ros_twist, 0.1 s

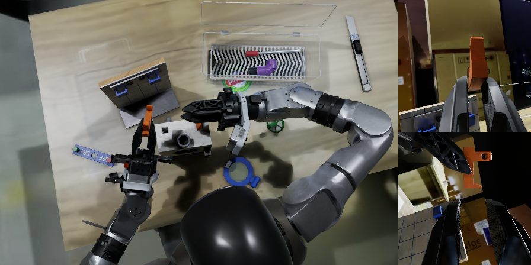R 251 -34 218, 34 92 18, 19 -25 95, 22. L 262 43 232, 68 -53 51, -56 -82 -10, 11. Camera 100 19 931, 15 -8 -99, -46 -89 0

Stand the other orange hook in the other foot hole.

right_twist: {linear: {x: 0.000, y: -0.038, z: -0.008}, angular: {x: -0.04, y: 0.33, z: -0.01}}
right_gripper: {position: 0.021}
left_twist: {linear: {x: 0.008, y: -0.003, z: -0.009}, angular: {x: 0.76, y: -0.27, z: -0.18}}
left_gripper: {position: 0.000}
